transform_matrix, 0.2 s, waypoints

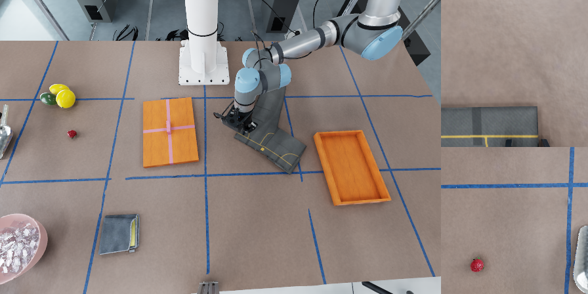R 438 -711 219, -5 12 -99, -2 -99 -12, 88. L 395 157 15, 5 6 -100, -61 -79 -7, 33. Camera 848 4 825, -42 6 -91, 5 100 4
right matrix: 0.999 -0.020 -0.049 0.438 -0.014 -0.993 0.121 -0.711 -0.051 -0.120 -0.991 0.219; gripper: 0.088
left matrix: 0.792 -0.608 0.050 0.395 -0.610 -0.790 0.056 0.157 0.005 -0.074 -0.997 0.015; gripper: 0.033

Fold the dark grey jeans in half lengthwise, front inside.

left matrix: 0.793 -0.608 0.050 0.395 -0.610 -0.791 0.056 0.157 0.005 -0.075 -0.997 0.018; gripper: 0.029
